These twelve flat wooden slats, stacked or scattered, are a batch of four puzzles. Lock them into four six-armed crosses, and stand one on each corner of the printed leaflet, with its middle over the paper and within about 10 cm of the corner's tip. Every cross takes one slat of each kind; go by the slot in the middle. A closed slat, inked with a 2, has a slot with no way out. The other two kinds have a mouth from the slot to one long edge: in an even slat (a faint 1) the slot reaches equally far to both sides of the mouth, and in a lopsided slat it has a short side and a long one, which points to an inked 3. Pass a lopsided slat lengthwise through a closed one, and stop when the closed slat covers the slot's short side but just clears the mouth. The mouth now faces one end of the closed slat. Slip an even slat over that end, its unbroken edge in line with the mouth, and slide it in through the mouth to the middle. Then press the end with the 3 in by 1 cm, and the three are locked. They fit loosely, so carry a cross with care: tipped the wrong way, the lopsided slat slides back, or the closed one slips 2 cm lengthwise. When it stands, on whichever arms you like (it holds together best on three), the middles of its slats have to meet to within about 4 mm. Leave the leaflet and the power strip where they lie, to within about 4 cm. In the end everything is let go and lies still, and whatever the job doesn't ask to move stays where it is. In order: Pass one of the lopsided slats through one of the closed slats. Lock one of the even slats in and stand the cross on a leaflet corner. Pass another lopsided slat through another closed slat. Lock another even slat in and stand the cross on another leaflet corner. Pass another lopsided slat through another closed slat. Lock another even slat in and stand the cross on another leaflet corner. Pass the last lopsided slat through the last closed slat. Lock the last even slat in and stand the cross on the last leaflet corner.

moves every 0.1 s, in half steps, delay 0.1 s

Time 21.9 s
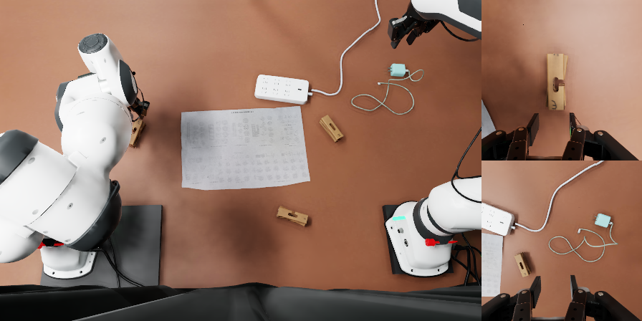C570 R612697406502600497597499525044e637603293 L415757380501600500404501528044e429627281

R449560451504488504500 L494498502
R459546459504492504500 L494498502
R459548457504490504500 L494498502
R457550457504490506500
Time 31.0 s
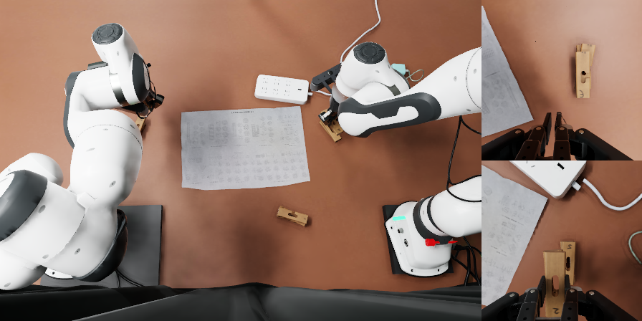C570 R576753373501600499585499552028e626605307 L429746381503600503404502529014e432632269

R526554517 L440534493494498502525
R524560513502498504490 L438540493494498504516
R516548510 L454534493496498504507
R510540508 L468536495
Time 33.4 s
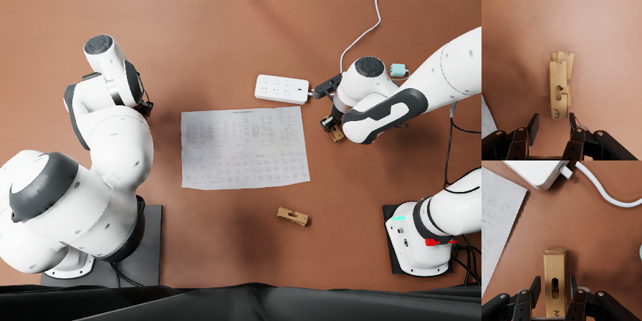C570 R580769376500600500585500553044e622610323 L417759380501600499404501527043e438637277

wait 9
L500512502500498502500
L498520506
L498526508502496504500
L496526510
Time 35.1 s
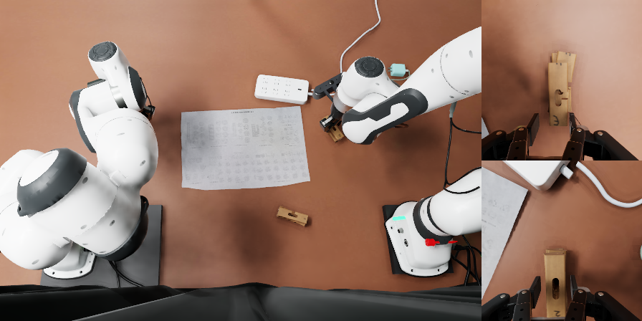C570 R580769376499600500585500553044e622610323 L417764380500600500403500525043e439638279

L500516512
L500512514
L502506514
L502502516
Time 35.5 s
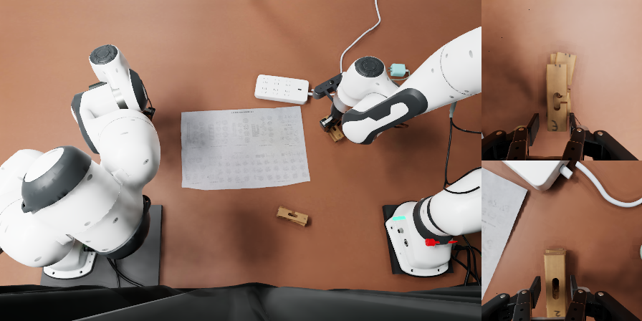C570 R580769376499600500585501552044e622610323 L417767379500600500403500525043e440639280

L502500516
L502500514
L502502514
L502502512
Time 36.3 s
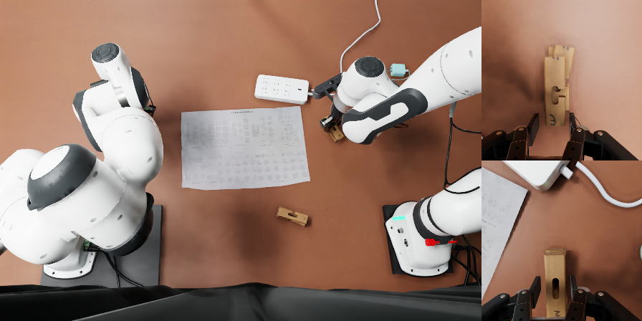C570 R580769376499600500585501553044e622610323 L417767382499600501403499525043e441640281

L502500496
L502500496
L502500496
L502500496
L502500496
L502498496
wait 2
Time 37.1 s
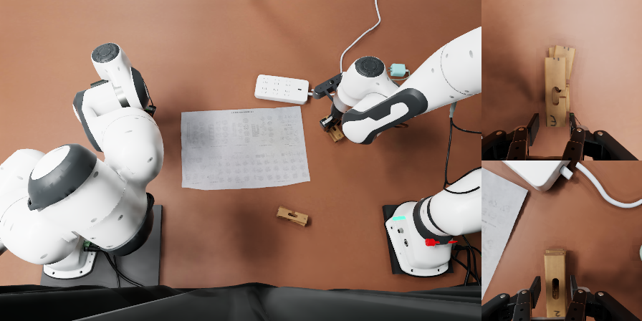C570 R580769376499600500585501553044e622610323 L417767381499600500403499525043e441641281

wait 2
R504498496
R506494494 L498494500
R506494494 L498494500
R504494496 L498496500
R502496498
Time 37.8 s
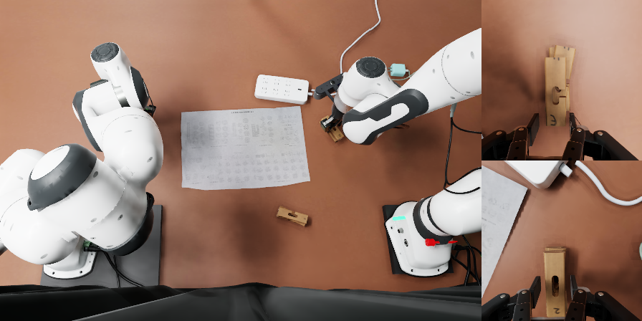C570 R581768375499600500585501553044e623610322 L417767381499600500403499525043e441640281

hold
hold
hold
hold
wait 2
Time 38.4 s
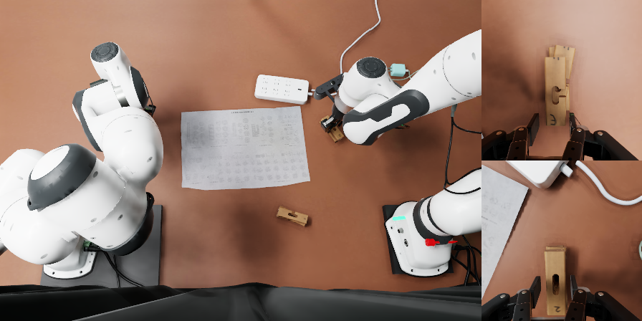C570 R581768375499600500585501553044e623610321 L417767382499600500403499525043e441640281

hold
hold
hold
hold
R500500500500500500460 L498500498500500500460
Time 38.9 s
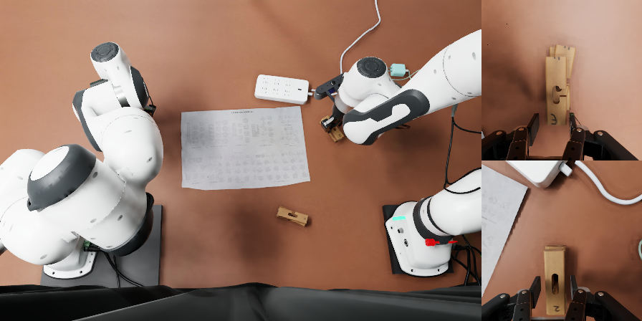C570 R581768375499600500585501553044e623610322 L417766382499600500403499525043e441640281

R500500500500500500460 L498500498500500500460
R500500500500500500460 L498500498500500500460
R500500500500500500470 L498500498500500500468
R500500500500500500473 L498500498500500500473
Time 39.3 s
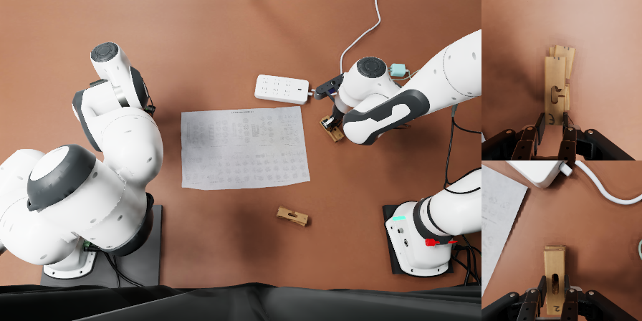C570 R581768375499600500585501553027e623610321 L417766381499600500403499525027e441640281

R500500500500500500473 L500500498500500500473
R500500500500500500473 L500500500500500500473
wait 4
R500492500 L500492500
R500484500 L500484500
R500468502 L500468500
R500456502 L502456498
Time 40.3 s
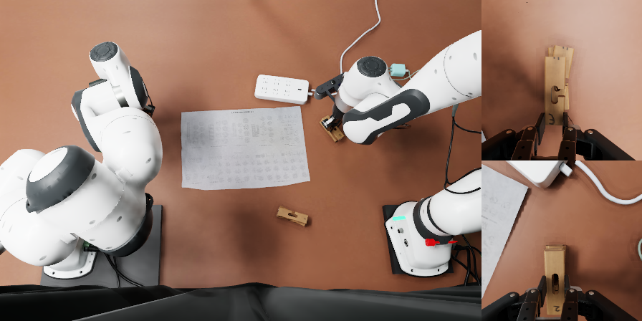C570 R581767375499600500585501553027e623609320 L417765382499600501403499526027e441640280

R492436496 L512440496
R486422492 L522430491
R467416479 L546426489
R451416471 L564426488
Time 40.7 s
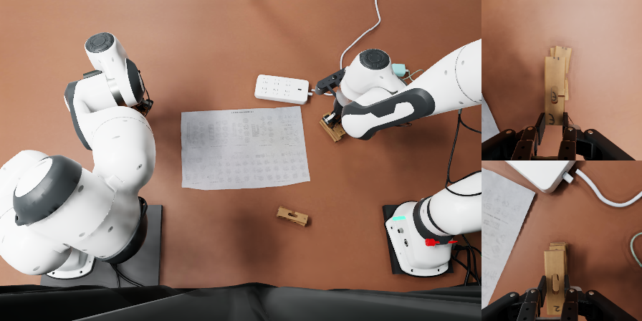C570 R579759374499600499585501552027e625607312 L418756382499600501404499527027e438638275

R435422462 L580432490
R425428456 L590436494e499518456
R441450469 L566456498e507522472
R464472483 L534474503500496504490
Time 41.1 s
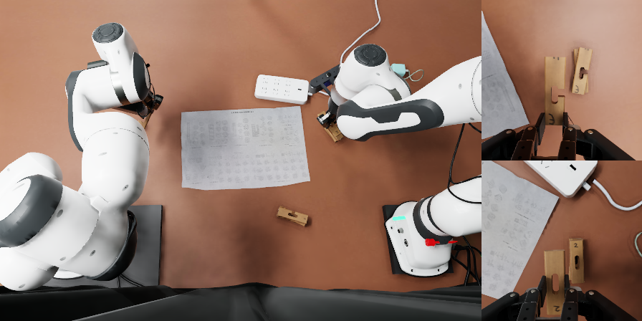C570 R571748368500600500584501554027e627604301 L429746380501600500404501528027e435636268

R482488496 L508490506500496506490
R490498502500506500490 L498496506500494506490
R490502502498506500490 L498498506498494504490
R490502502 L500498506498494504490
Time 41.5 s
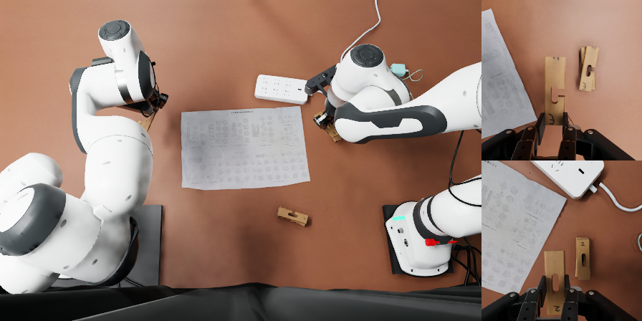C570 R569745367500600500584500554027e628604297 L432744380501600500404501528027e436638266

R490502504 L502498506
R490502504 L502498508
R492502502 L500500506
R496504502 L500502504
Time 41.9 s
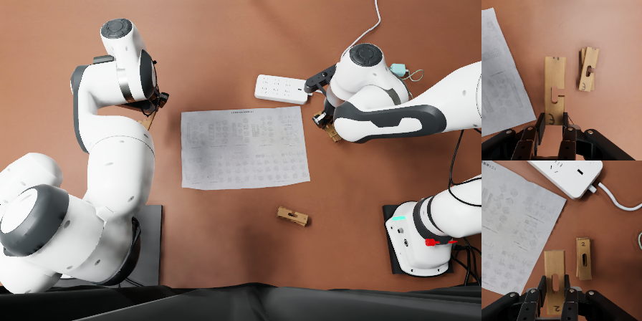C570 R568745367500600500585500553027e628604298 L432744380499600500403499526027e436639266

R500504502
L500504500
hold
hold
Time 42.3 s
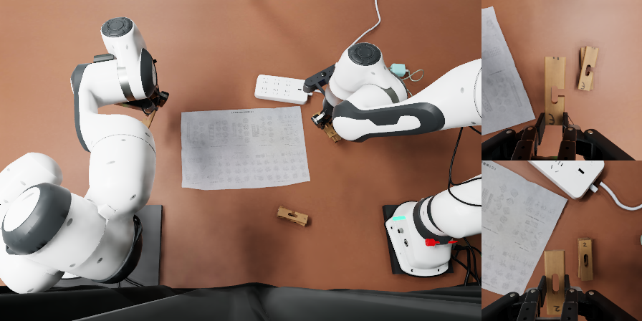C570 R568746367499600499585501552027e628604299 L432744380499600500403499525027e437639267

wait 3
L500494500
L500488500
L502480500
L502474500e508520484
L502478498e508520484
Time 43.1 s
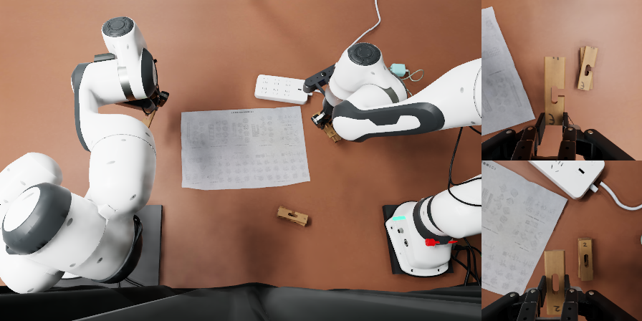C570 R568746367499600499585501552027e628604299 L432744381498600500403499526027e437639267

L500484498
L498490498
L500492498
L502494498
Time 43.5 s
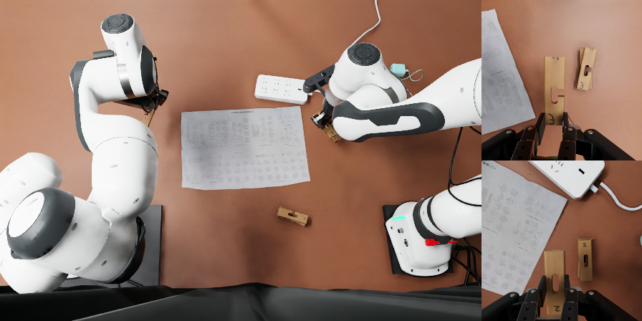C570 R568746367500600499585501553027e628604299 L432742381498600499403498525027e438641266

L504494498
L506496498
L506498498
L504500498
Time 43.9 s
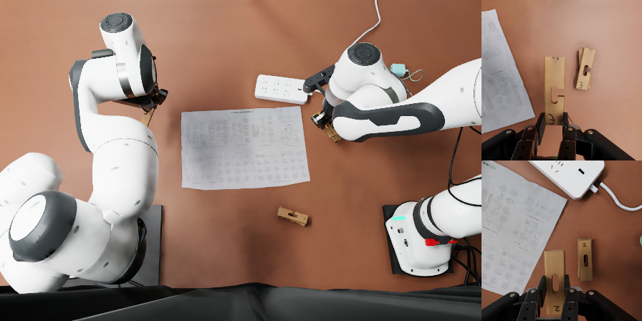C570 R568746367500600499585501553027e628604299 L432741381498600499403498525027e438642266

hold
hold
L496502498
L496502498
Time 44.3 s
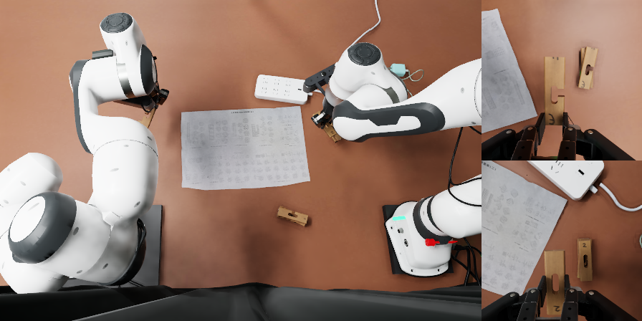C570 R568746367500600499585501553027e628604299 L433740381499600500403499525027e438642265

L496502498
L496502498
hold
hold
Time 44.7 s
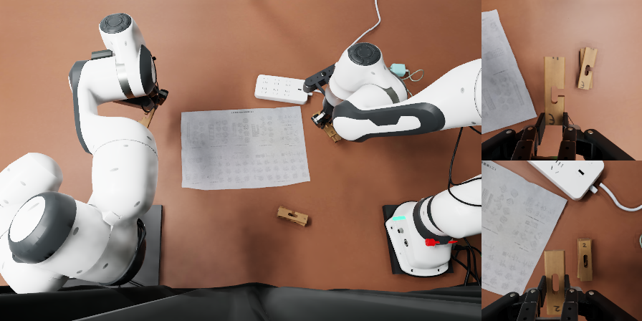C570 R568746367500600500585501553027e628604299 L432741380499600500403499525027e438642265

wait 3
L512494500502502496490e494494496
L542476497502506486490e480478490
L588448490503512470490e460456483
L635414477501518452490e431428480
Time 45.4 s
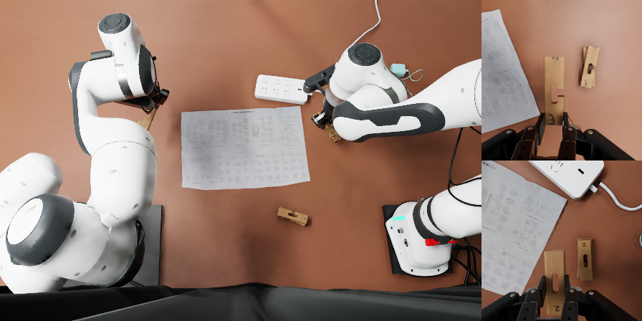C570 R568746367500600499585501553027e628604299 L435739380502600501404502527026e436641264

L677378460496524434490e400398486
L703344447490528418490e370372503
L707316439484530404490e345354530
L695298437476530397490e325348562
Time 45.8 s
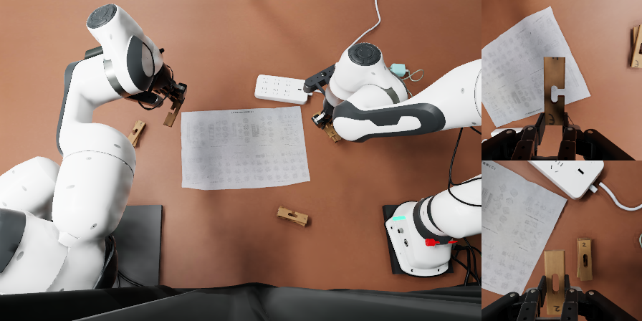C570 R568746367500600499585501553027e628604299 L460720375533594502413529539026e425632258

L669294444467526393490e318352600
L639306463459522393490e319366638
L610332489454518399490e334386676
L586374520450512407490e359412707
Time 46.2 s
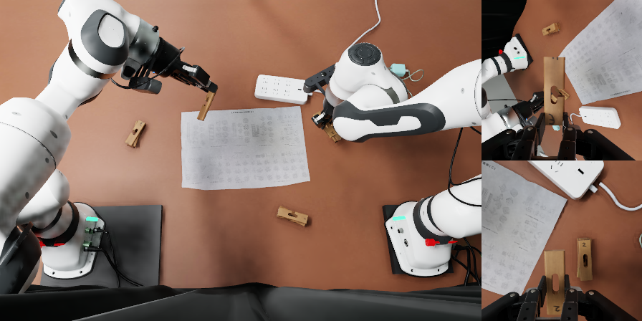C570 R568746367500600499585501553027e628604299 L485688365575564488446572544026e402615263

L567422550446506417490e391440727
L558478575444500429490e428468736
L550530589447494445490e464494733
L546572597451490459490e495516718
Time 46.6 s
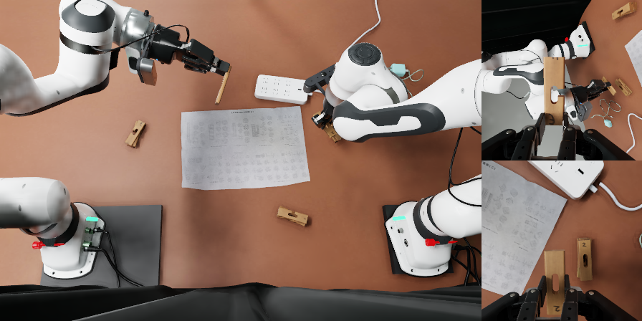C570 R568746367500600499585501553027e628604299 L494672369594523476483595525026e386606286

L542604593457488471490e521532696
L538620583466488481490e538542667
L532620571472488489490e547544635
L525606557480490494490e546542605
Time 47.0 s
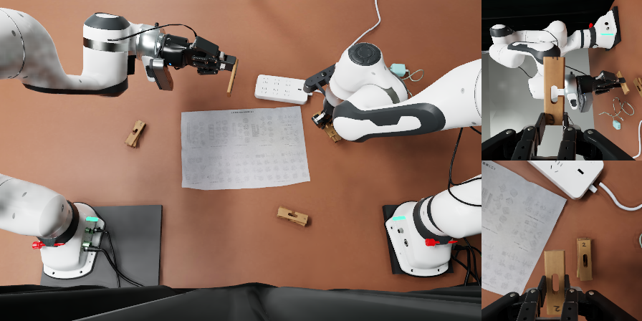C570 R568746367500600499585501553027e628604299 L498684379598503480498600505026e385608310

L519580544486494498490e538534573
L515550530492498500490e525524547
L511528522
L506518518
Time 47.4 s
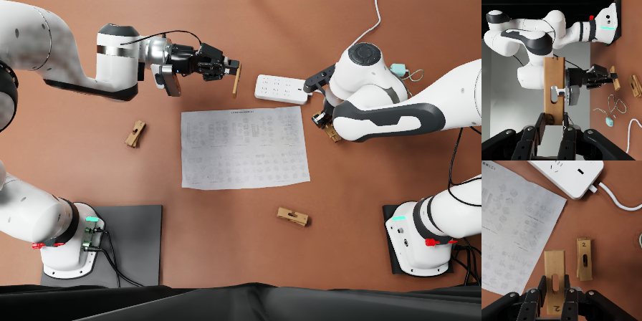C570 R568746367500600499585501553027e628604299 L500694384599500484500600499026e390611319

L504516516
L504518514
L504518510
L504514506
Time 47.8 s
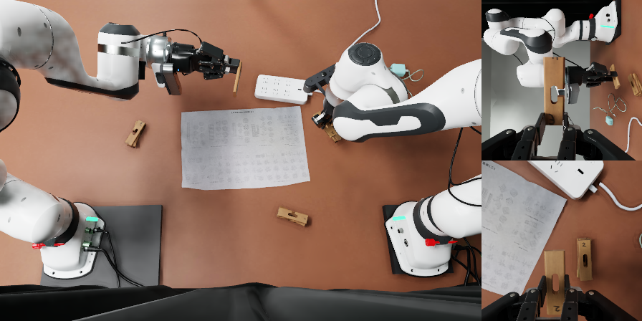C570 R568746367500600499585501553027e628604299 L500695385599500484500600499026e390612320

L504508504
hold
hold
L498496498
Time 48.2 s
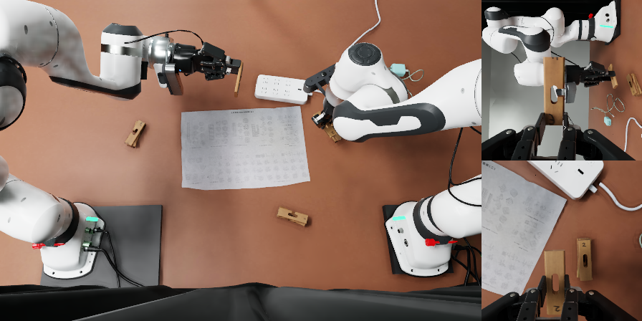C570 R568746367500600500585501553027e628604299 L501697386599500484500600498026e391613322

L498496496
L498498496
L498498496
L498498496
L498498496
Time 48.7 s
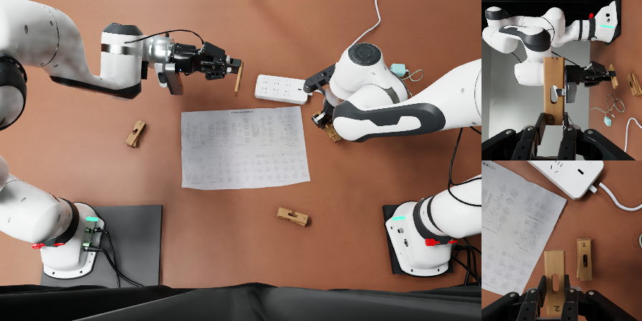C570 R568746367500600500585501553027e628604299 L501697386599500484500600498026e391613322

L498498496
L498498496
R488492496504492500490 L498498498
R476482493508486500490 L496498498
R462472487514476500490 L496498498
R452462483518468500490 L496500498
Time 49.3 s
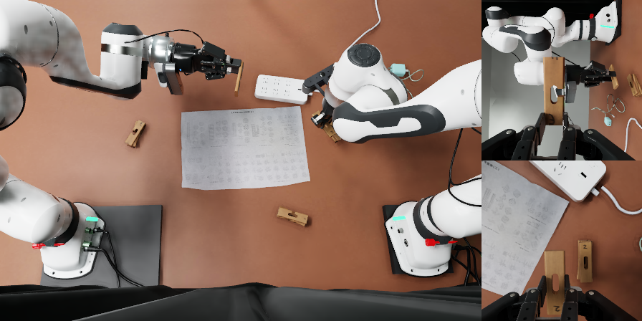C570 R567745367500600502583499556027e628604298 L501696386599500484500600497026e391613322

R447456479522460499490 L496500496
R447454479524456497490 L498502496
R451456479524454495490 L498502496
R455458479526454495490 L498502498
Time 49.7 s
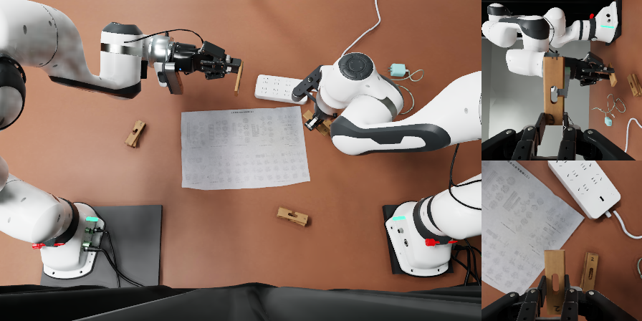C570 R559739365499599512570492571027e629604293 L501696386599500483500600498026e391613322

R458462481526454493490 L498502498
R460464481526454493490
R462466483526454491490
R462466483526454489490
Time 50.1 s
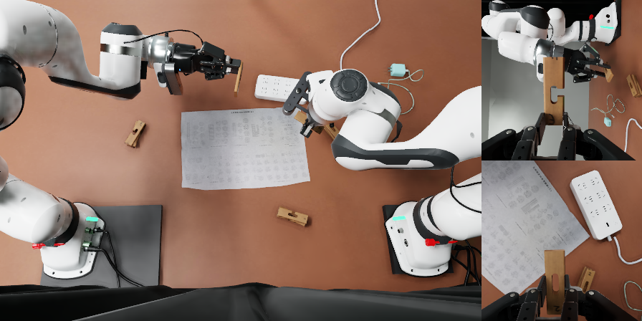C570 R552734363498597525551480584027e630604287 L501696386599500483500600497026e391613322

R462466485526456487490
R462466485526456487490
R462466487526456485490
R462464489526456485490
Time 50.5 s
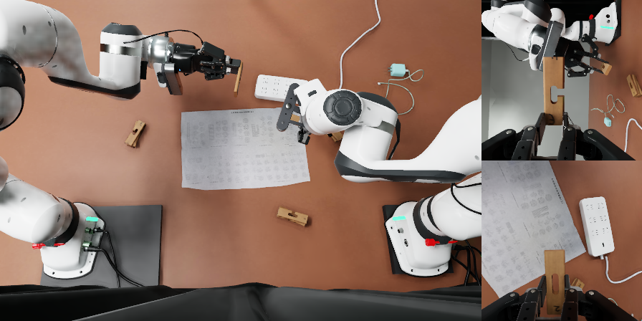C570 R547730361497593536528466590027e631604283 L501696385599500483500600497026e391613322

R460464493526458483490
R458462495528458481490
R458462497528460479490
R458462497528460479490
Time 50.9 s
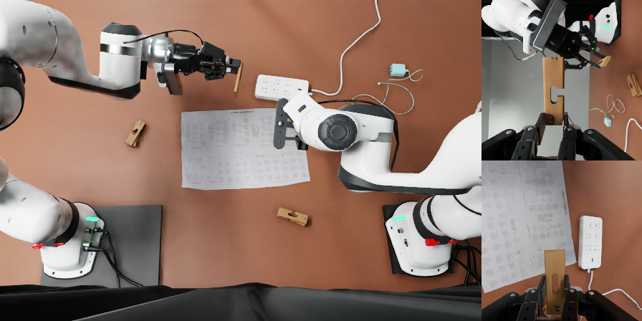C570 R542726359495588548504453588027e631605279 L501696385599500483500600497026e391613322

R460460497527462477490
R460460499527464475490
R460458499529466473490
R458458499529466471490
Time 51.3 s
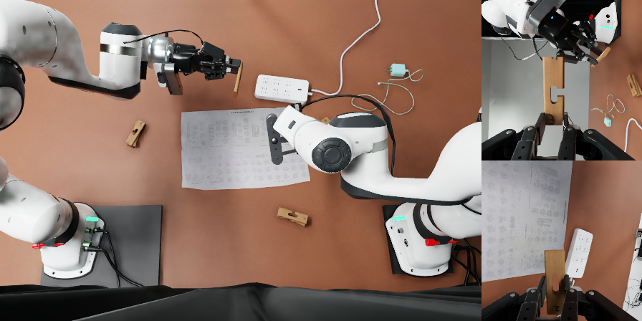C570 R537722357493581558480442579027e630606276 L501696385599500483500600497026e391613322

R458456497529466471490
R456456497529468471490
R456456497529468469490
R454458497529470469490
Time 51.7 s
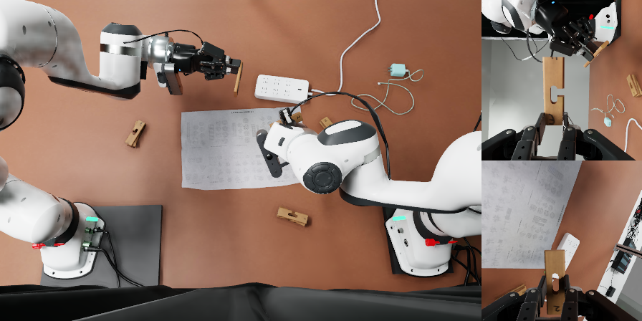C570 R533718356493573568457436564027e629606274 L501696385599500483500600497026e391613322

R452458495527470469490
R450460493527472467490
R448462493525474467490
R444464491525474467490
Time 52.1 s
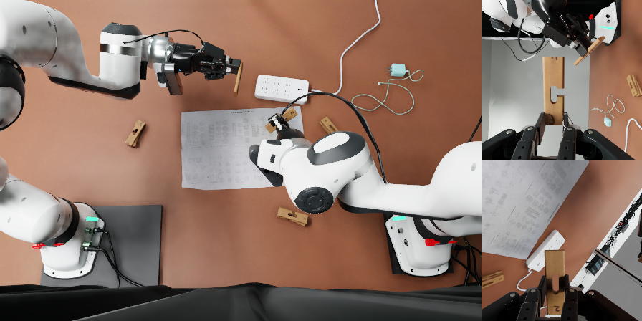C570 R528713355493562578437437545027e627607274 L501696385599500483500600497026e391613322

R442464491525476465490
R442464491523476465490
R440464491523478465490
R438464491523480465490
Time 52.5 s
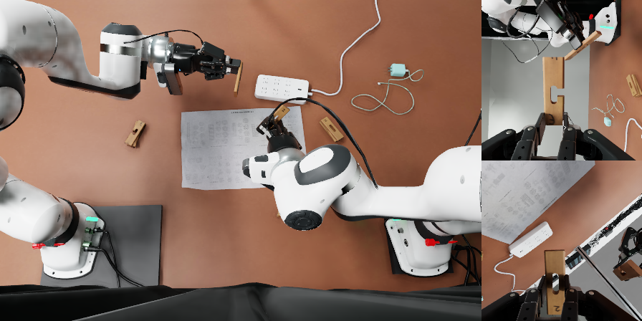C570 R523708354492551586420446525027e624607277 L501696386599500483499600498026e391613322

R436464490523482463490
R434464488521482463490
R432464490517484464490e446510675
R430466492515486464490
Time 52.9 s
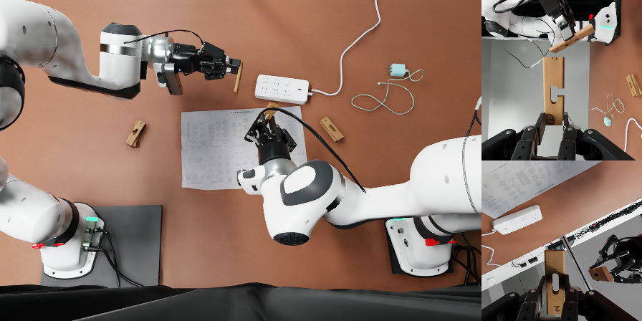C570 R518703352492538592409459509027e620606285 L501696386599500484499600498026e391613322

R426470494513488464490
R424474494513490462490
R426482502511494466490
R432488512509498472490
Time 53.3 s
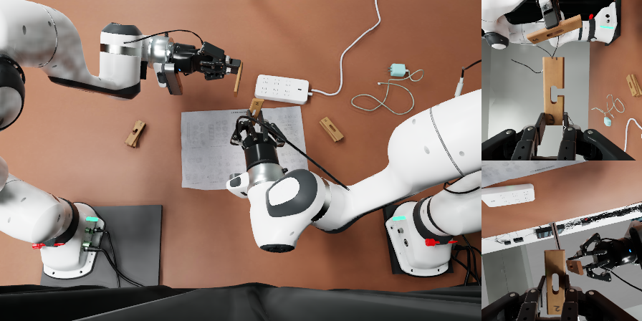C570 R508695351490526596402481495027e613609305 L501696386599500484499600498026e391613322

R442492517505500478490
R456496515502502486490
R470502519500502492490
R480504520
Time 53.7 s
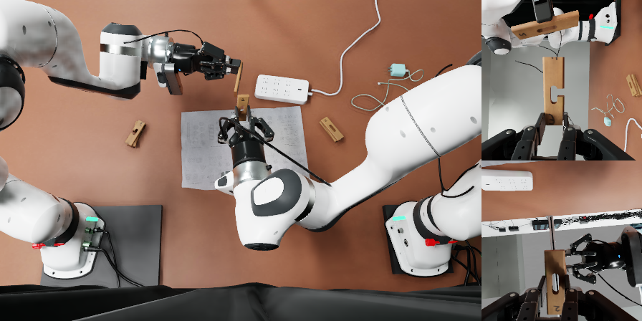C570 R501693354490523597401492492027e606613314 L501696386599500484499600498026e391613322

R485504522
R487504522
R487504522
R487506522
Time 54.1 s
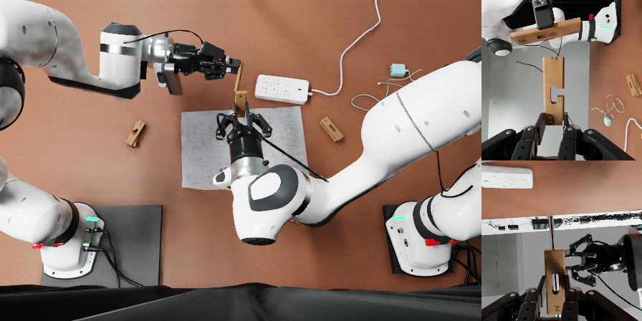C570 R501694356490522597401494492027e605614316 L501696386599500484499600498026e391613322

R487506522
R486506516
R486504512
R484504508
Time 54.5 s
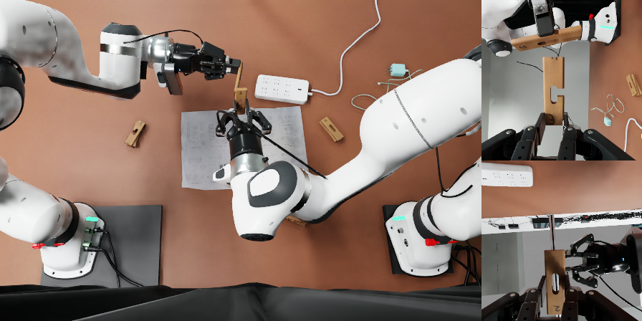C570 R501694358491522597400494492027e605614316 L501696386599500484499600498026e391613322

R486504506
R486504506
R486504506
R486504506
R490504504
R494504500
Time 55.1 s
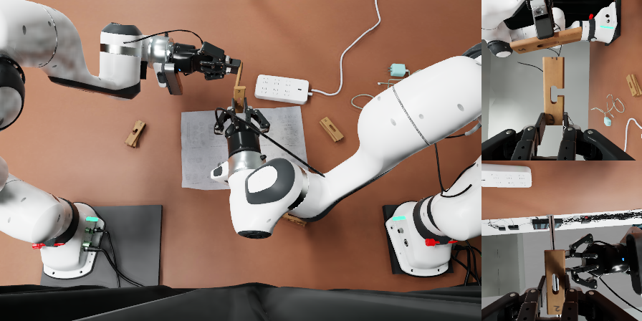C570 R500694360491523597400494493027e605615317 L501696386599500484499600498026e391613322

R496502496
R498498494
R500496496
R502496500
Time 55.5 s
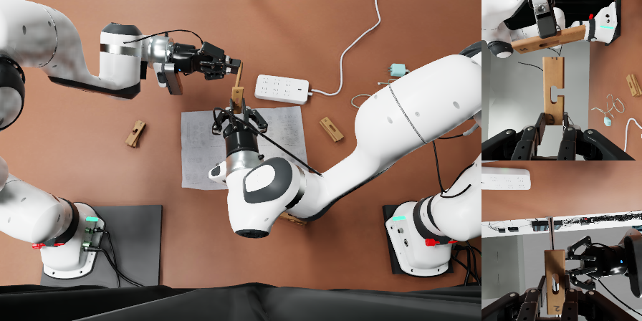C570 R499695359491524597400493493027e604615318 L501696386599500484499600498026e391613322

R504496502
R504496502
R504496502
R504496500
R504496500
R504496500
R504496504
R504494508
R506494510
R506492514498500502490
R506494516
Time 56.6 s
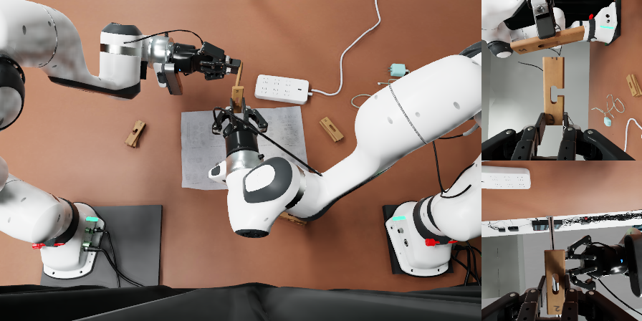C570 R499694360491524597400493493027e604615318 L501696386599500484499600498026e391613322

R506494516
R504498514
R504502510
R502506510
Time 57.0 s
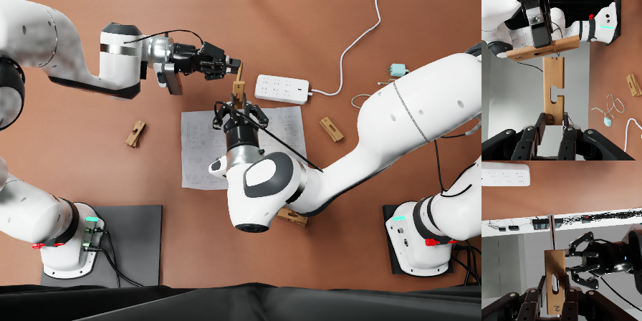C570 R499693362492523597400493494027e605615318 L501696386599500484499600498026e391613322

R502508510
R500508510
R500508510
R498506506
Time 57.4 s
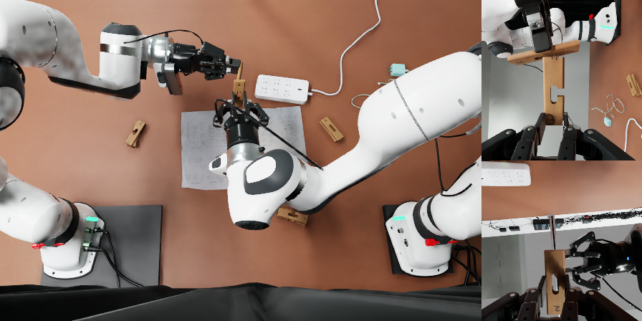C570 R500693364493524597400492494027e605614318 L501696386599500484499600498026e391613322

R498506504
R496506504
R494506504
R492506504
R492506504
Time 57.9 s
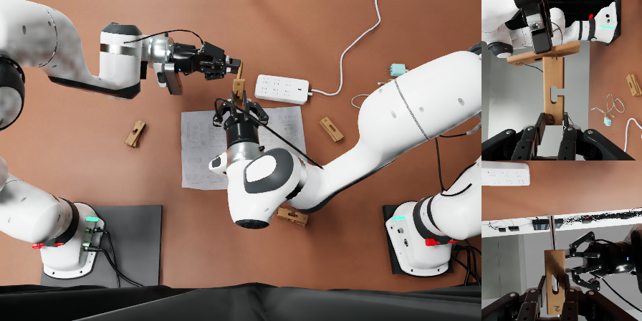C570 R499693364492524597400492494027e605614318 L501696386599500484499600498026e391613322

R490506502
R490506502
R490508502
R490508502
